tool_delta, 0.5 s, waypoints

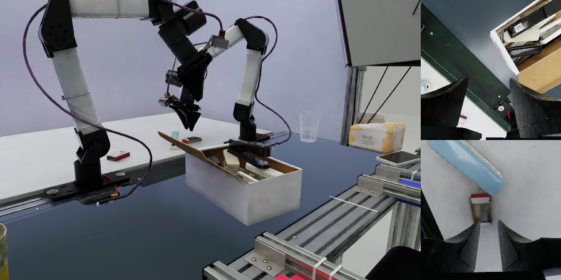R -88 271 1247, -24 95 -19, -64 -1 77, 31. L -28 102 882, 60 80 -5, -1 -5 -100, 70. Camera 331, 0 25 97, 100 0 0

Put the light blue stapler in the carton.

R479549430474504560539 L428398465564509432501
